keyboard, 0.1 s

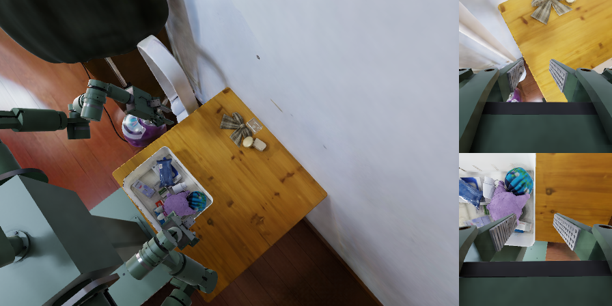R -154 1085 35, -1 99 13, 68 10 -73, 65. L -243 1101 471, 45 89 9, 21 -1 -98, 47. Camera 1239, 0 96 28, 100 0 0

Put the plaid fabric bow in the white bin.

R> d25 r2 s10 i1 q4 l2 L> d27 f6 w6 i1 l2 z23
